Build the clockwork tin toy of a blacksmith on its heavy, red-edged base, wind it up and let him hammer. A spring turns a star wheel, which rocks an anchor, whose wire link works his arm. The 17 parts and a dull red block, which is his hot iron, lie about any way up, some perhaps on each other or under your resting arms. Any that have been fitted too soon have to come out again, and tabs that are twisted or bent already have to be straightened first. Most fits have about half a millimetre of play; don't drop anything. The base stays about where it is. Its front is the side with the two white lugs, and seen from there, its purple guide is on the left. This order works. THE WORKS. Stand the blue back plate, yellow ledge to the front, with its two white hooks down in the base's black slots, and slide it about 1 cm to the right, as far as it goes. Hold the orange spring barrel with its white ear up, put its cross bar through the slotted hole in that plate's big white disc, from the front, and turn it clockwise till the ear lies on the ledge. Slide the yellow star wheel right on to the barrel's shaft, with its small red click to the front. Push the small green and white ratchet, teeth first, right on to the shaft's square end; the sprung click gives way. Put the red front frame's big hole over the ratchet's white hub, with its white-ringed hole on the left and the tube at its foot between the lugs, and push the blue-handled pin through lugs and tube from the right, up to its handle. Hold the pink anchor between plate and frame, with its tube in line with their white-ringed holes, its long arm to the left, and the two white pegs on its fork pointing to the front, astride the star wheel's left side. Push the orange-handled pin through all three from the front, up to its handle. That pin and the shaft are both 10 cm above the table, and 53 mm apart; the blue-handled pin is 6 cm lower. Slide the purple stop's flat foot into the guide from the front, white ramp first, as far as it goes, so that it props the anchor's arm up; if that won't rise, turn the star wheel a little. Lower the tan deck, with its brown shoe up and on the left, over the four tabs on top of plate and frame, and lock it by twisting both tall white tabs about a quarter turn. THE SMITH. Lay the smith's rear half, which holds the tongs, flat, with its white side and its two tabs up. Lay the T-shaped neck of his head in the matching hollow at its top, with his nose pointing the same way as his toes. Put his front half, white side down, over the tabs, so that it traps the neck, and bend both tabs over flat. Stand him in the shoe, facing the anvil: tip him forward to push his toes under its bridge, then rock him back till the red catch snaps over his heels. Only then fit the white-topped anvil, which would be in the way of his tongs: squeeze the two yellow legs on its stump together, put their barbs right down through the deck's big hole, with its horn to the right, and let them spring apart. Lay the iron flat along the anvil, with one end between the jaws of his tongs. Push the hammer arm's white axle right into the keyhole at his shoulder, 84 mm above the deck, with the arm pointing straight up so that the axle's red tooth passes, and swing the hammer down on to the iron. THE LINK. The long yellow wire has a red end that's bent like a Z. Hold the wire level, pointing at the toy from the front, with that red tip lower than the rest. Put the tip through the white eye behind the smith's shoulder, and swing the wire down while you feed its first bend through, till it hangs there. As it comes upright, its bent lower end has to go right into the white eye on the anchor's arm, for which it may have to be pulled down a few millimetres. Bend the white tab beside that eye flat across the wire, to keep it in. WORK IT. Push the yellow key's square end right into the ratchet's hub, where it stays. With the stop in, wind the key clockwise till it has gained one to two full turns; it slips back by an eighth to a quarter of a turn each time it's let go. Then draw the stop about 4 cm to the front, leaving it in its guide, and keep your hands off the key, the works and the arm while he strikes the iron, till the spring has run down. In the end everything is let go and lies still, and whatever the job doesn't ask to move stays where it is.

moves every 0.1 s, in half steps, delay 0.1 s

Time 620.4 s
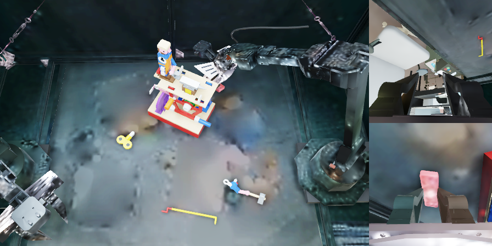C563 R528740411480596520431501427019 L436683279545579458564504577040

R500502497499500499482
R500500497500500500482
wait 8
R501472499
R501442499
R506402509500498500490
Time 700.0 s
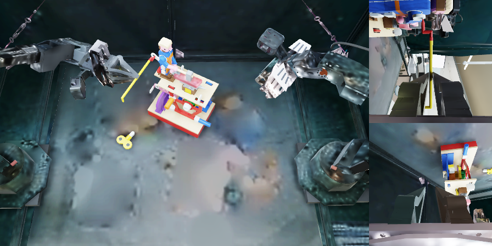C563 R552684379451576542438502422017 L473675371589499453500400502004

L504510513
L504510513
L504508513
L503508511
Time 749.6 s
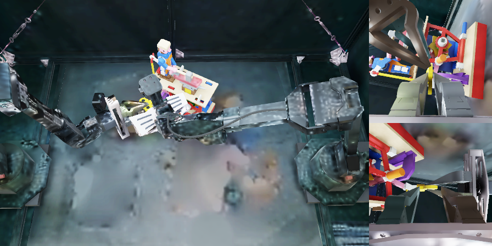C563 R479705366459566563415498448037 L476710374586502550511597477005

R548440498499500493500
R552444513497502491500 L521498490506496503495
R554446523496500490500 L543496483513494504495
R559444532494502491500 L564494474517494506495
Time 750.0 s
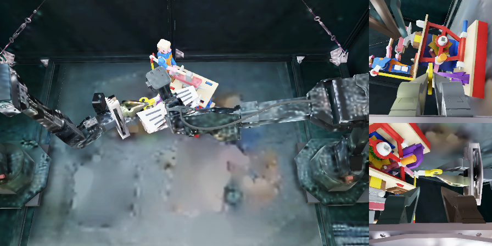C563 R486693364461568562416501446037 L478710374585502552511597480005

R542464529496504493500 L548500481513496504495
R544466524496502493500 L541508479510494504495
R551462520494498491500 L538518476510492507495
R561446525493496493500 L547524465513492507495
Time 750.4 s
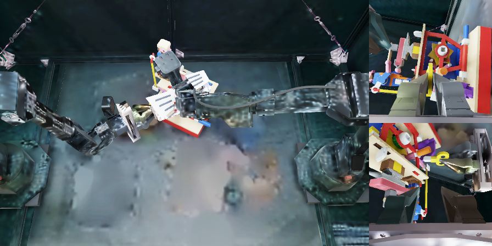C563 R493685368463571560416503445037 L485709370583500555508599488005

R545468520494500494500 L537518472508496506495
R549474519494498494500 L528518475507496504495
R558474516493494490500 L527524476508494506495
R571464520493492490500 L531530466511494509495
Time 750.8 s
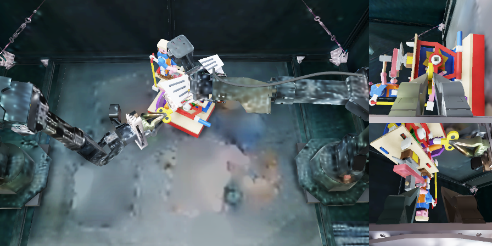C563 R501676370464574557419504442037 L490713366581500559505600493005

R549478519494496494500 L523522472508496506495
R554496520494494494500 L514512483
R565508520493488493500 L507504496
R580506527493488493500 L507502499
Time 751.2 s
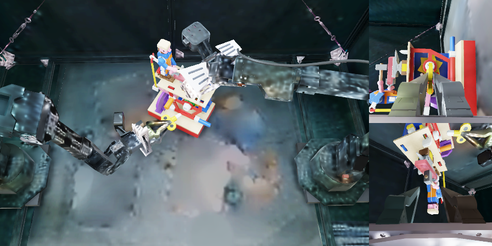C563 R511671372463577552423505437037 L493716362580500560502600497005

R582516529493488496500 L506502497
R580530527493488496500 L507500496
R579538526494488497500 L506500497
R551532517494492497500 L503502497
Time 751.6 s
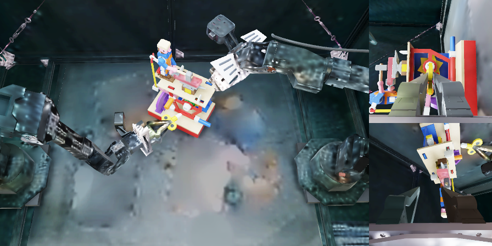C563 R524671375460579547428505431037 L493716362580500561502600497005

R551534512494494500500
R558542510497492500500
R565544515499492501500
R561544513499494501500
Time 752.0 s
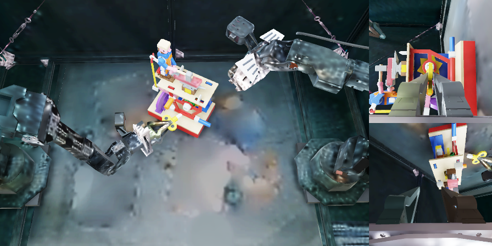C563 R536674377456579543434504425037 L493716362580500560502600497005

R554544509499496501500
R544540507497498503500
R531536506
R525534506497500500500
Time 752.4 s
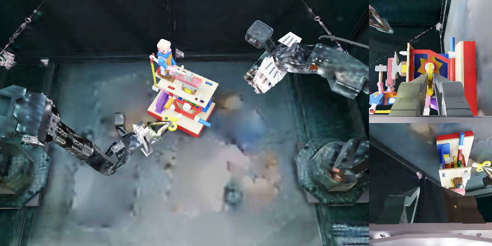C563 R545678379452577543437503423037 L493716362580500560502600497005

R520534503
R518532504497500500500
R516530504
R514530506
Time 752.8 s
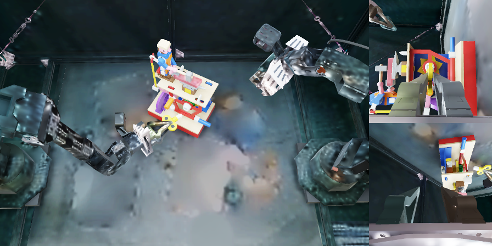C563 R549680378450575543438503422037 L493716362580500560502600497005

R514530506497500497500
R514530506
R510528504
R506526506
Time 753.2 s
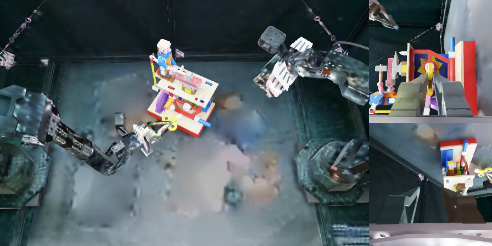C563 R552681379449575543438504421037 L493716362580500560502600497005

R501524504
R500522506
R499522504
R499522504
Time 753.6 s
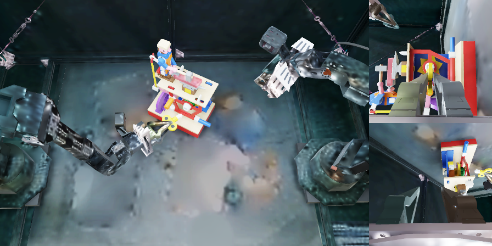C563 R552682379449575543438503421037 L493716362580500560502600497005

R500518503
R500512503
R500506503
hold
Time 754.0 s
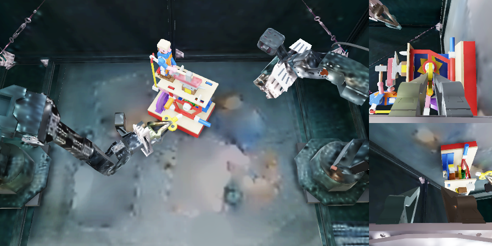C563 R552684379451576542438503422037 L493716362580500560502600497005

hold
hold
hold
L507500501500486500495
L513500502500472500495
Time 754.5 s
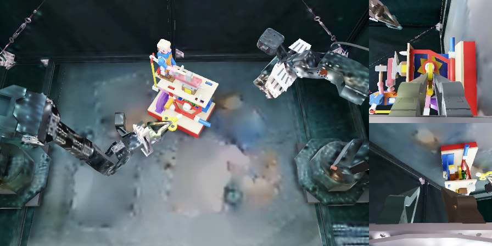C563 R552685379451577542438503422037 L493716362580500560502600497005

L511498494500478500495
L511500494499478501495
L510500501499472501495
L508500500499474501495
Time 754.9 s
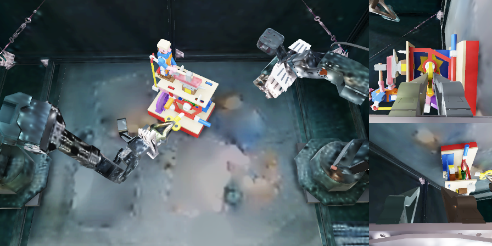C563 R552685379451577542438503422037 L496716362569500573502600498005

L510500496499474501495
L513498499501470501495
L511498500500474500495
L506498497500486500495
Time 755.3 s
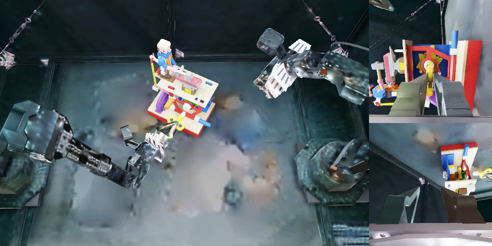C563 R552685379451577542438503422037 L498716362556501583501600498005

hold
hold
L501496499
hold
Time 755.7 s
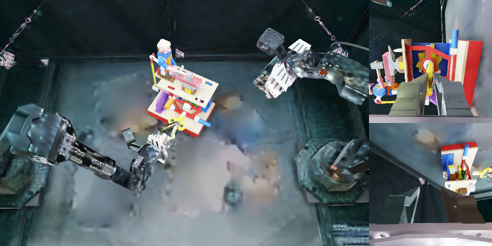C563 R552685379451577542438503422037 L498716362552501585501600498005

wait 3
L501498504500498500495
L501498510
L503498514500496500495
L504500516
L504502518
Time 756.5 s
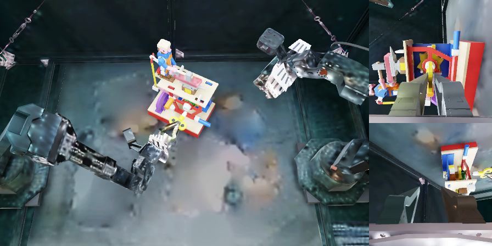C563 R552685379451577542438503422037 L499715362552501585501600498005

L501504521
L501502521506498511495
L501504521511498523495
L500502520507498516495
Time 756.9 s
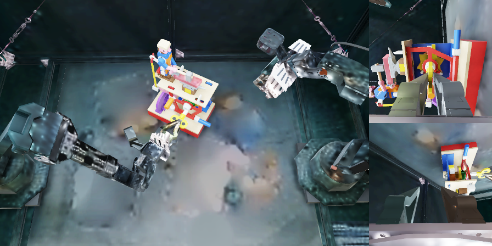C563 R552685379451577542438503422037 L500715363551501586497600501005

L500502517500498503495
L498500516490498484495
L498500518483498472495
L498500518485498470495
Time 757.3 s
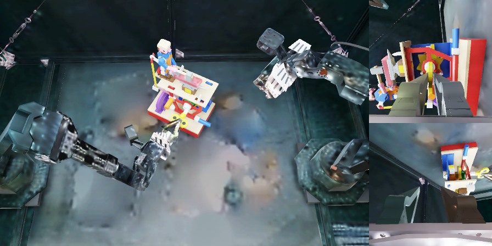C563 R552685379451577542438503422037 L500716364552502586498600499005

L498502518486498474495
L497502520499496499495
L497500523510496518495
L497500523510496518495
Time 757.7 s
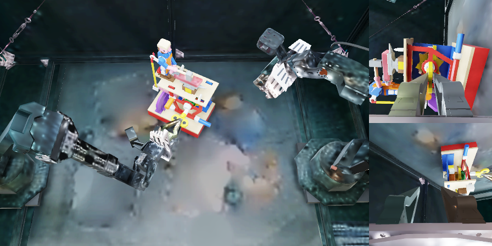C563 R552685379451577542438503422037 L500716364552501585506600495005

L497500523504496507495
L498500521
L498500521
L497500523
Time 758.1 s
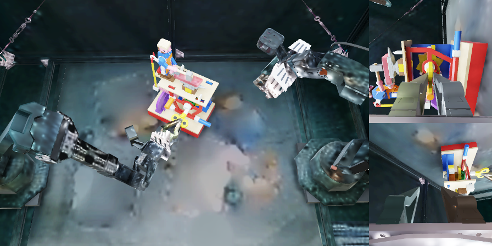C563 R552685379451577542438503422037 L500716364552501585501600498005

L497500523
L497500520
L497500520
L497500520
L497500520
L497500520
L497500520
L497500520
L494500514
L493500507
L491500503
L490500499
L489500491
L490500484
L493502484
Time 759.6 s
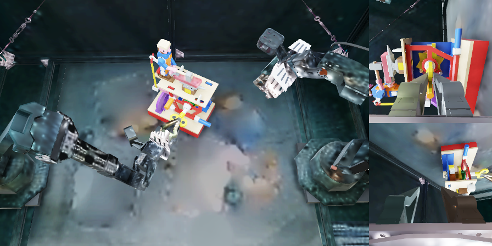C563 R552685379451577542438503422037 L499716364550501587501600498005

L496500484
L497500483
L497500483
L497500483
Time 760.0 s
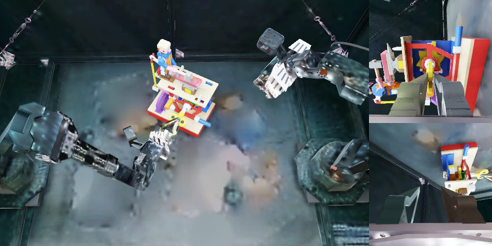C563 R552685379451577542438503422037 L499716364549501587501600498005

L497500486
L497500489
L497498494
hold
